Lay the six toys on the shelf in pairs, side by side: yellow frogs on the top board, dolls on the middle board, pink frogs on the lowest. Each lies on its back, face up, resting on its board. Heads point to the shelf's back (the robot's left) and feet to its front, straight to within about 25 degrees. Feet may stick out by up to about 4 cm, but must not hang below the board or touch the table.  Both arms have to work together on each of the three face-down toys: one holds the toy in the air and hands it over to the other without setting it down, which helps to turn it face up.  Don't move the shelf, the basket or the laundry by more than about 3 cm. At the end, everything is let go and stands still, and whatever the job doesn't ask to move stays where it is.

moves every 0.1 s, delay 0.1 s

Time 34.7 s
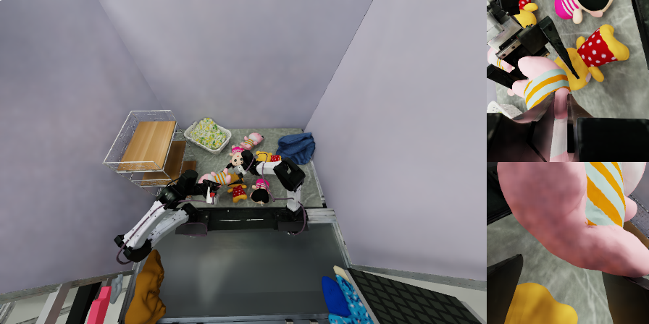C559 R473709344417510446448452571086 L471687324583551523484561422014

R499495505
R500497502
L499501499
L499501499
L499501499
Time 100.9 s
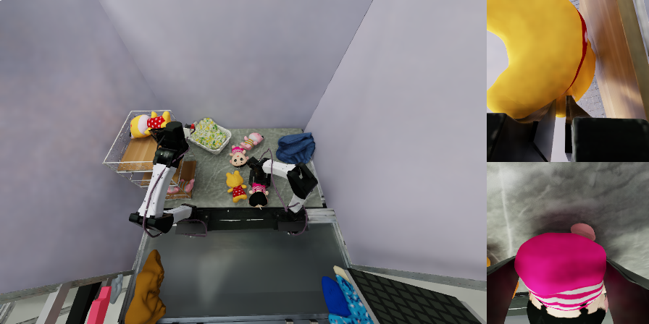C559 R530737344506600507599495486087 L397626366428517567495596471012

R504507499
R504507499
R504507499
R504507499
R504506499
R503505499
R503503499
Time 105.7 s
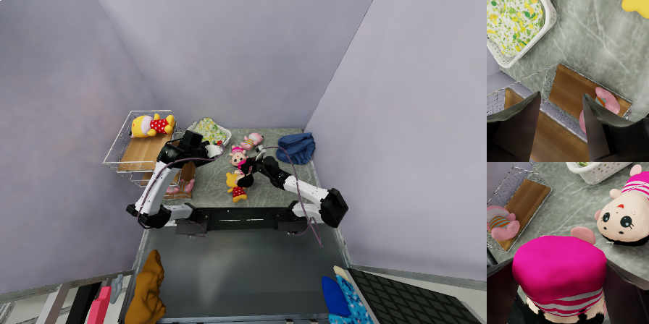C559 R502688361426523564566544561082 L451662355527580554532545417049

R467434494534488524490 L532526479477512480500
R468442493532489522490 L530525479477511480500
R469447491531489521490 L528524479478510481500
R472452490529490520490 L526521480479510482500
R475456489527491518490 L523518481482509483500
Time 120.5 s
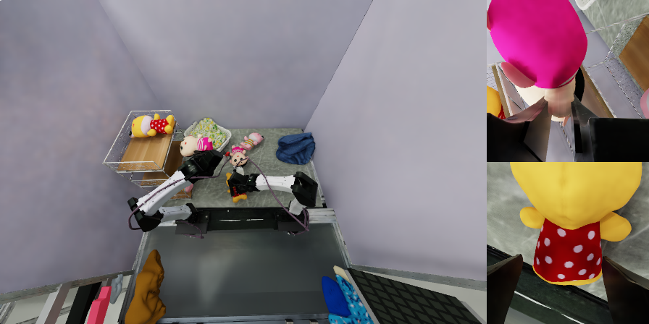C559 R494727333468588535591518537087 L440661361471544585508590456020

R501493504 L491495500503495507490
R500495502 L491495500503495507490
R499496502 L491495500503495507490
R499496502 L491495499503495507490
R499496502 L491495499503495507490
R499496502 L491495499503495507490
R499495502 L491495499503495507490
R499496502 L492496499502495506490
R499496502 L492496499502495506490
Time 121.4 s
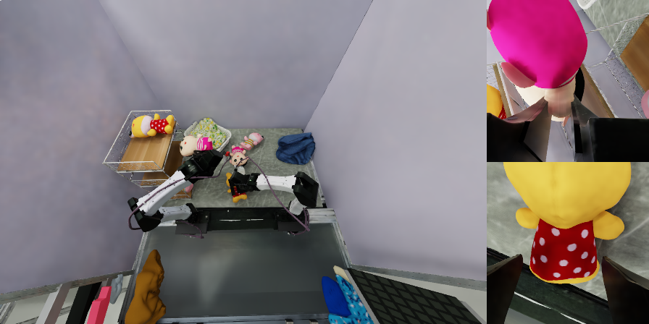C559 R495726333469588536592518535087 L440661361470543585508590457020

R498496502 L492496499502496506490
R498497501 L493497500502496506490
R498497501 L493497500502496506490
R498496502 L493497499502496505490
R498497501 L494497500502496505490
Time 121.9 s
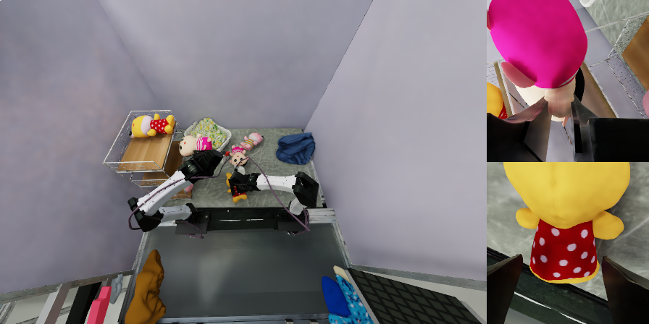C559 R495726333469588536592518535087 L439661361469542585507590458020

R498497501 L494497500502497505490
R498496501 L494497500502497505490
R498496502 L494497500502497505490
R498497501 L494496499502496505490
R498497501 L493496499502496504490
R498496502 L494496499501497504490
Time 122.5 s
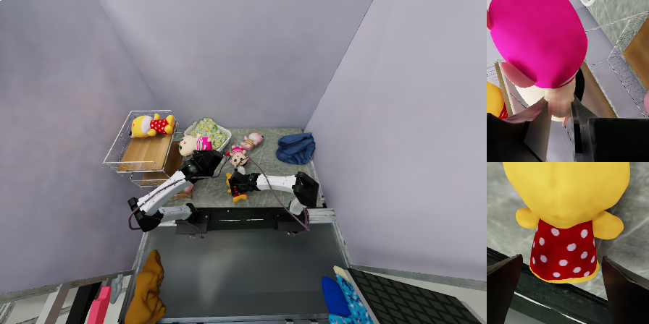C559 R495726333469588536592518535087 L439661361468542585506591458020

R498496501 L495498499501497504490
R498496501 L495498499501497503490
R497498501501501502500 L488493505503497504490
R496500501502501503500 L482488511505497505490
R496502500502501503500 L469488515507495506490
R497505499502501503500 L462489517507494507490
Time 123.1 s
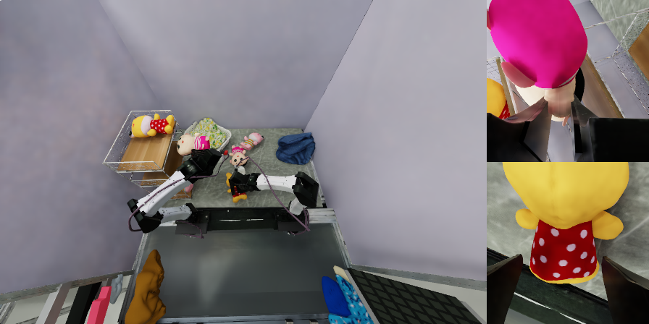C559 R495726334469588537592518534087 L435659363465539585505592460020

R498506498 L469492515505496506490
R500509497 L470496513503497507490
R499509497 L471500511502497509490
R499509497 L470504509501497509490
R498510497 L468507507500497510490
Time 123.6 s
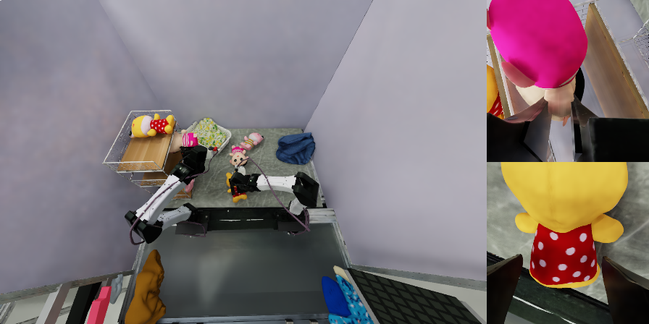C559 R495727334468587538592519533087 L419659365452531582501594465020

R498510496 L469508507500498509490
R498510496 L478506506500499507490
R499512496 L481506508500499506490
R499512495 L485504510500499505490
R499513495 L484508510499499504490
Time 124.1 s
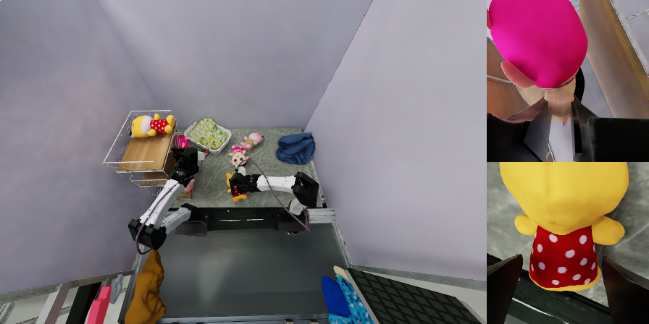C559 R495728334467586539592520533087 L407663365443527578493593463020

R499512495 L488505508499499503490
R498512495 L494507509499500501490
R498513495 L497508509498501501490
R499514494 L497512509
R500515494 L496514508497500500490
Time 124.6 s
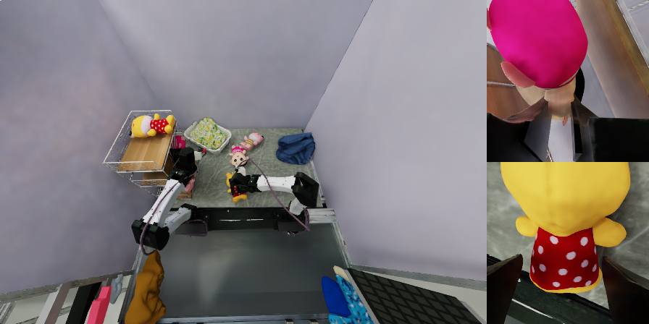C559 R494728335467586540592521533087 L402665366440526575492592461020

R500516494 L498511508
R500517494 L500507507
R499518494 L501505507
R500520493 L502504506
R501521493 L502504506
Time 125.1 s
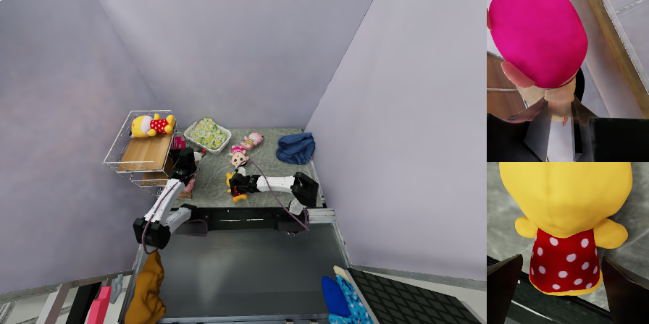C559 R494730335466585540592521533087 L401668367439528574492591459020

R501519493 L502504506
R500516494 L501504506
R499513495 L501504506
R499512495 L501504505
R500512494 L501502503
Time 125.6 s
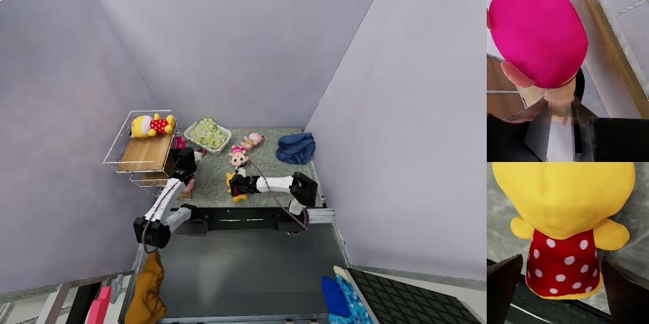C559 R494731334467586540592521533087 L401668367439528574492591459020

R500512494 L501502503
R500512494 L501502503
R501513494 L501502503
R501512495 L501502503
R501512495 L501502503
R501509497 L501502503
R501509497 L501502502
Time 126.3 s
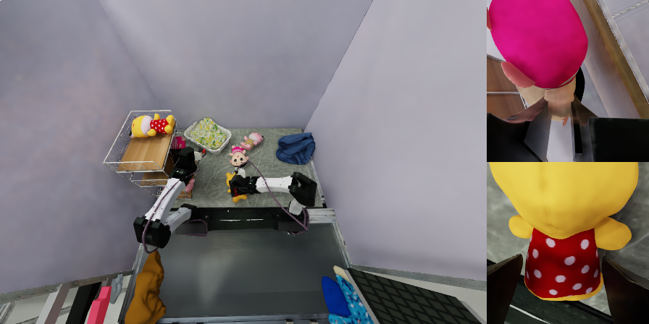C559 R494732334467586539592521533087 L401668368439528574492591459020

R501509496
R501509496
R501509496
R501509496
R501509496
R501507497
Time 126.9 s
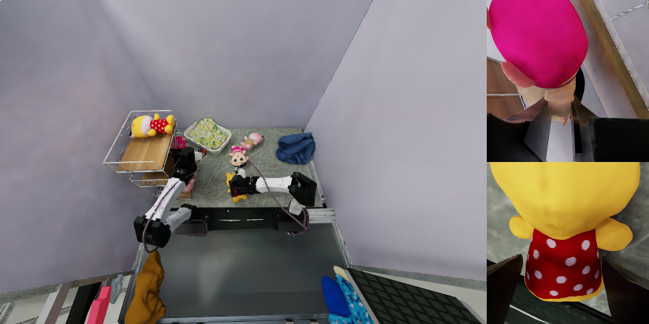C559 R494733333467586539592521533087 L401669368440528575492591459020

R501504498
hold
hold
hold
R500500500500500500460 L499500500500500501538
R500500500500500499460 L499500500500500501538
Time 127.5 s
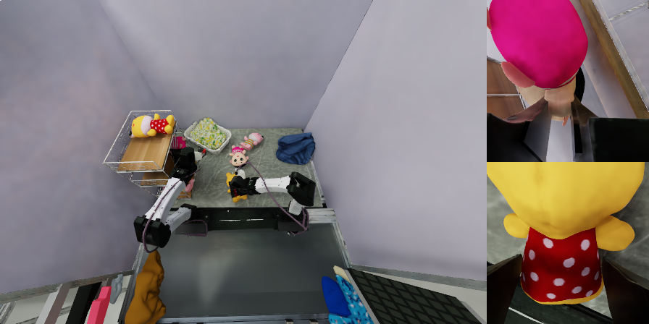C559 R494734333468586539592520533083 L401669368440528575492591459021

R500500500500500500460 L499499500500500500534
R500500500500500500460
R500500500500500500460
R500500500500500500460
L502498491498498500500
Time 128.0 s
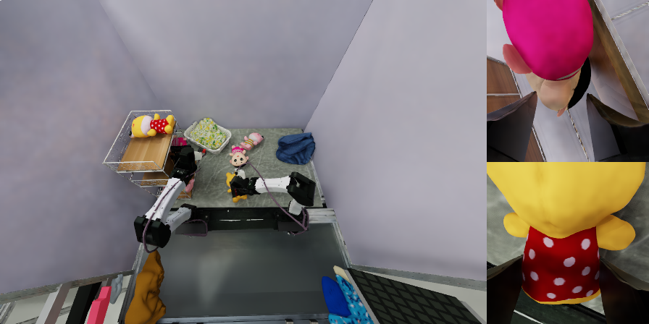C559 R494735333468586539592520534076 L401669368440528575492591460057

L505496483496497501500
L509491477497497501500
L512483473500497500500
L516479474505499496500
L520480475508502493500
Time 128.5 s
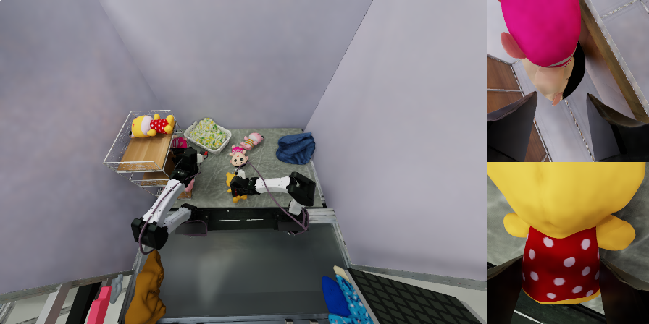C559 R494735333468586539592520534076 L405668364440530575490590457057

L525486475509505490500
L528489474510507487500
L529490474511509484500
L527489475512509482500
L525490476512509481500
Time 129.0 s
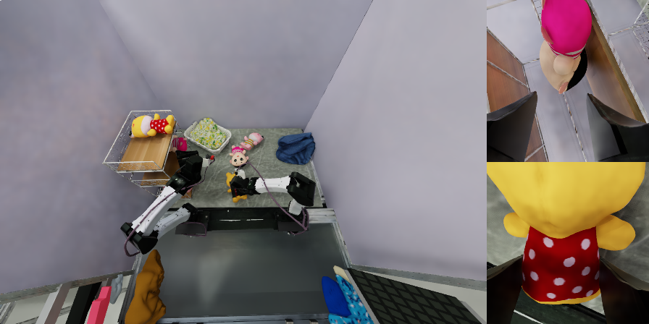C559 R494735333468586539592520534076 L418664357457528586497595468057

L523490477511509480500
L520489479510508479500
L518488480510508478500
L515486480509507477500
L513485481509507477500
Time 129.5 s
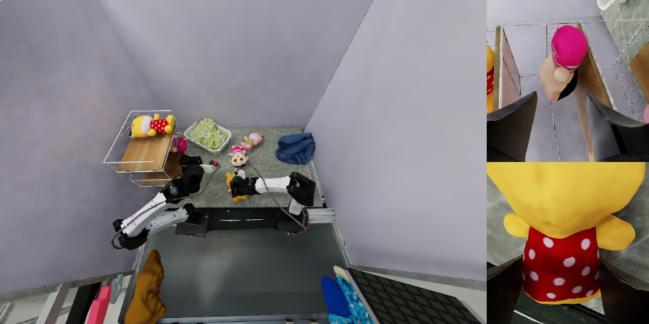C559 R494735333468586539592520534076 L430661351480524595516596479057

L511483482508506476500
L509482484507505475500
R506491498499500497490 L509481486506505474500
R511483496498500495490 L509481487505505474500
R504470495496499499490 L507481489504504475494
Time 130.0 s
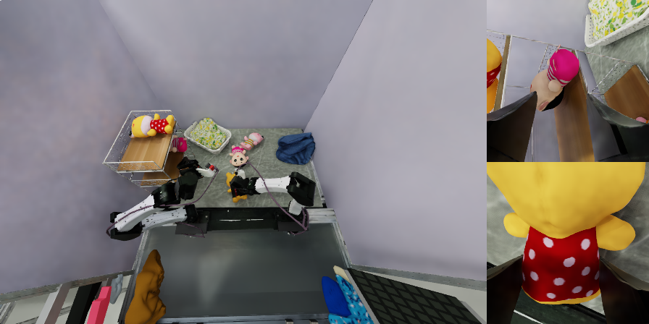C559 R495734333468587539592519533076 L437655345500518598542589483057

R496457494493499504490 L505481491503504476494
R487451495492498509490 L503482493503502479495
R479445499490499515490 L504482494502502479500
R477444501488500517490 L507480495502503478500
R480448503487501516490 L506479496502503478500
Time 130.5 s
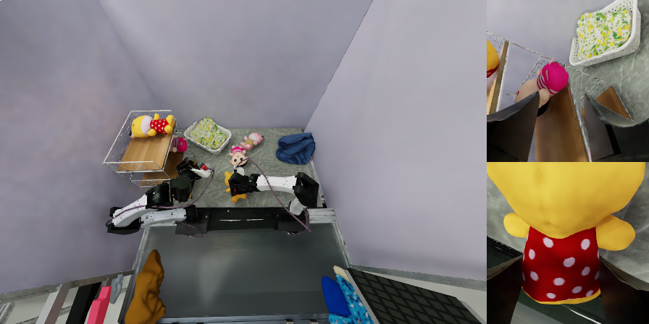C559 R492724331464588532591525533076 L440650342511514598560578482052

R479446503486501518490 L507477497502503477495
R478443502486500519490 L509477497502505477495
R480445501487499519490 L510477497502505478500
R479441502487499520490 L510476497502506477500
R479439501486499521490 L510475497502507476500
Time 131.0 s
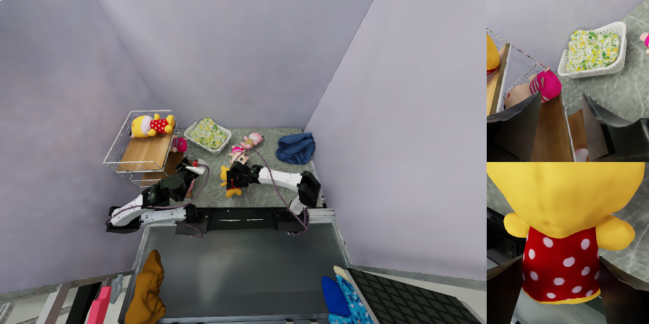C559 R485711334451585522587543525076 L442644342516508598575563483047

R480440501486499520490 L510476497501507477500
R479438501486498521490 L508474497501507476494
R480438501486498521490 L507473497501506476494
R482443500486497519490 L506475498501506478495
R482443502486497519490 L506475498502506477500
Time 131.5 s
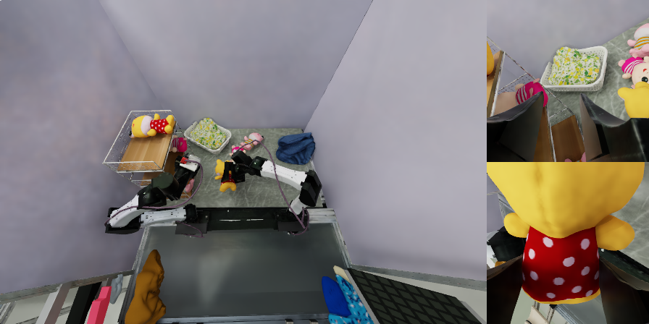C559 R479695336435575512576563516076 L445637341523501597587545479042

R482443502485497519490 L505474498502506477500
R483447502485497518490 L505474497503506478500
R484444502485496519490 L503471497503507477494
R485440502485496519490 L502469496504507476494
R486441502486496519490 L501470496504506477500
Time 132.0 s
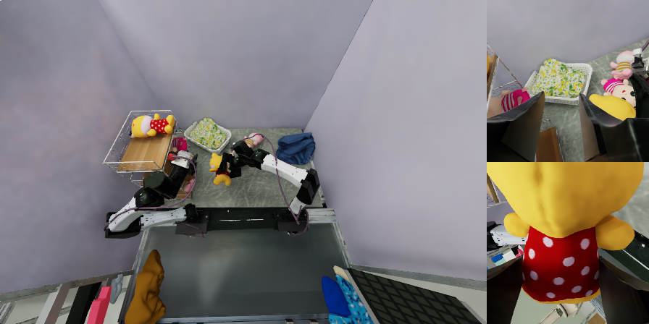C559 R472680339423564503564577505076 L445631342525494597594526477038

R487438503486495519490 L503469495505507476500
R488437503486495520490 L502469495505507476500
R488438504486495520490 L500469496505506477500
R490436504486494520490 L499468495505506477500
R490433505487494521490 L500467495506507477500
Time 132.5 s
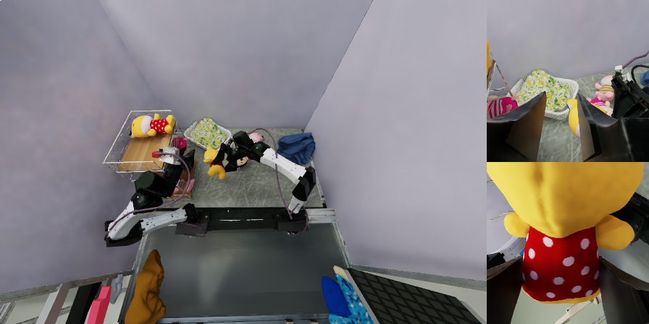C559 R467665342414551494551585490076 L444624342524483596597505477036

R490431506488494521490 L500468495506507477500
R492430506489494521490 L500468495507506477500
R494429506489493521490 L503468495507507477500
R496431506490493520490 L503468495507507478500
R497431506491493520490 L501468497508507477500
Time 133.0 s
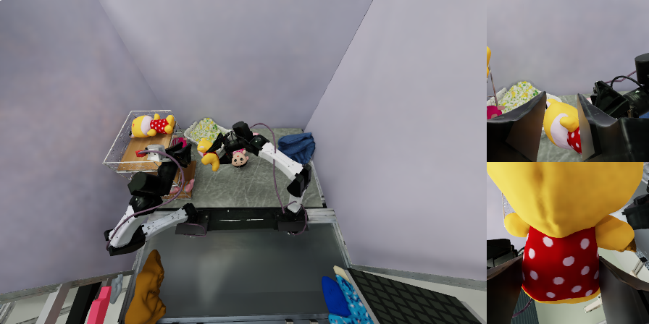C559 R462648346407534487536590476076 L443616342520472594596484475036

R499431506491493520490 L501468499509507475500
R501440503493493517490 L504472499508507479500
R503441502494493516490 L509474502508510478500
R504444502495493515490 L511479506508510479500
R505452500498493513490 L510486508505508483500
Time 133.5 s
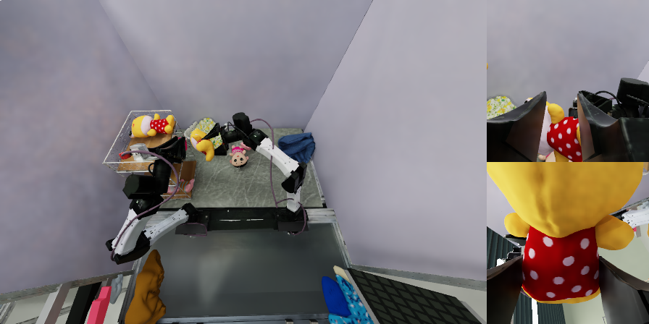C559 R458632350403517482523591464076 L439606342511458590588463472036

R506458500500494512490 L512490511505509483500
R507463499501494511490 L512491513506510482500
R508468498502495509490 L508493516506509481500
R509473497503496508490 L508495517506509482500
R510478497504496507490 L510495511505510487500
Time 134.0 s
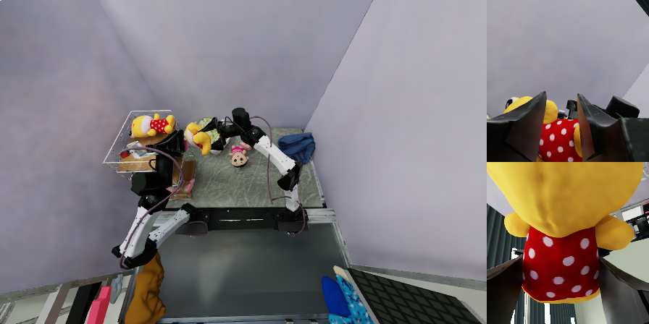C559 R456624352403509479517590459076 L439603346503450586578448467036

R511480496505496506490 L509497508505509489500
R511481496505496506490 L508498507504508491500
R511481496505496506490 L506499507503507492500
R511482497505497506490 L506502509502506494500
R511482497505497506490 L506505510500505495500
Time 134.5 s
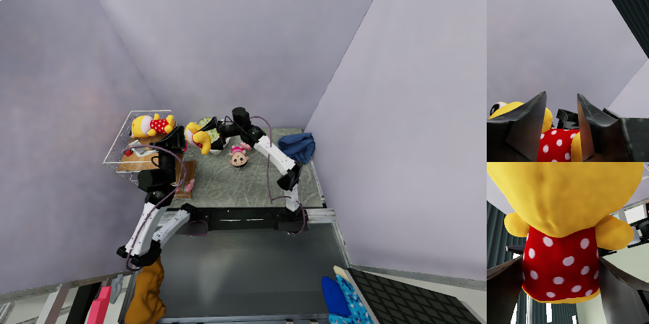C559 R456624352403508479516590459076 L439602350500444583569440460036

R511482497505497506490 L506508510499505497500
R511483497505497505490 L507506508499504498500
R511484497505497505490 L506505506499504499500
R511484497505497505490 L508504504499504500500
R511484497505497505490 L507504504499504500500
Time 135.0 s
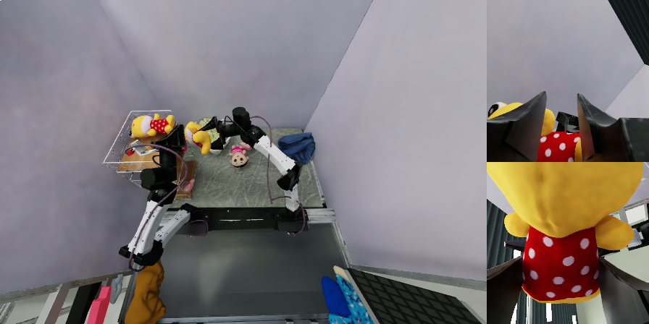C559 R456623352403507479516590459076 L438602351499444583566438459036

R511484497505497505490 L507505504499504501500
R511484497505497505490 L507505504499504501500
R511484497505497505490 L507505505498503501500
R510484496505497505490 L507505504498503501500
R510484496505497505490 L507505504498503501500
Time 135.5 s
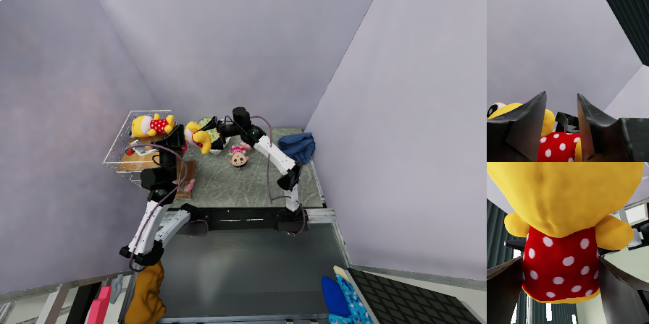C559 R456623352403507478515590459076 L438602351499443582566438458036

R507485495504498504490 L507505504498503501500
R506487495504498504490 L507505504498503501500
R505488495504498503490 L507505504498503501500
R505489496503498503490 L507505504498503501500
R505490496503498503490 L507505504498503501500
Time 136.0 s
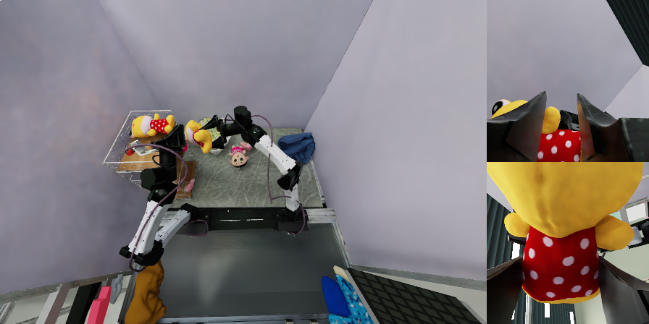C559 R457621352403505477514591461076 L438602351499443582566438458036

R504494497502499502490 L506505504498503501500
R503495498 L506504504498503501500
R503495498 L506504504498503501500
R503495498 L506505504498503501500
R503495498 L506504503498503501500
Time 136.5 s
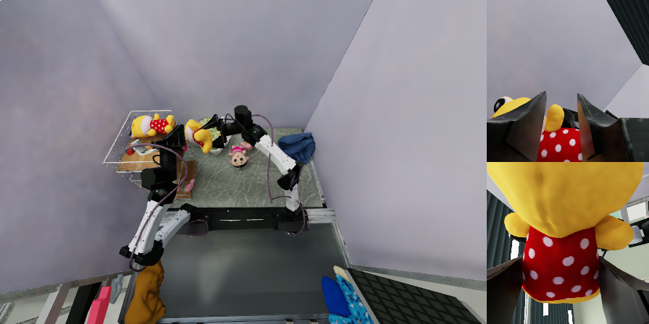C559 R458620352403504477513591462076 L439602352500443582566438458036

R503495498 L505504503
R503495498 L505504503
R503495498 L505504503
R503495498 L505504503
R503495498 L504504503
R503495498 L504504503
R503496498 L505504503
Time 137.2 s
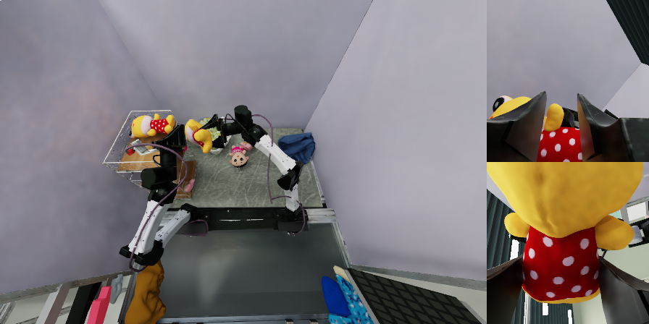C559 R458620352403504477513591462076 L439602352500443582566438457036

R503496498 L504504503
R503496498 L504504503
R502497498 L504504503
R502497498 L504504503
R501499499 L506505508499501500500
R500502501499501499490 L507506512500500499500
R500502501 L509508516
R500502501 L510510518
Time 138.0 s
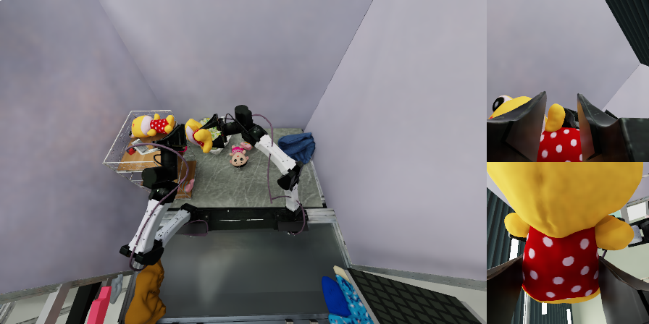C559 R458620352403504476513592462076 L440603353500443582565438456036

R500502501 L510508516
R499503500 L509505511
R500502501 L506502506
R500502501 L504502505
R500502501 L504502505
